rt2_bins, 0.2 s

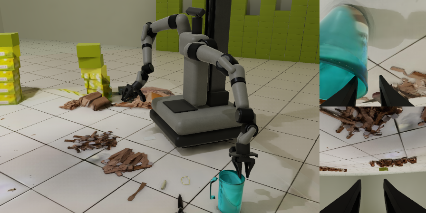R 397 -110 247, 76 14 -64, -16 99 2, 30. L 122 733 156, 9 30 -95, -98 21 -2, 29. Camera 848 1689 876, -33 -88 -34, -94 35 0

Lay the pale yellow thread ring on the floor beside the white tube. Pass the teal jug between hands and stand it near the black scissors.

0 128 128 128 128 128 128 169 125 124 146 127 129 128 170
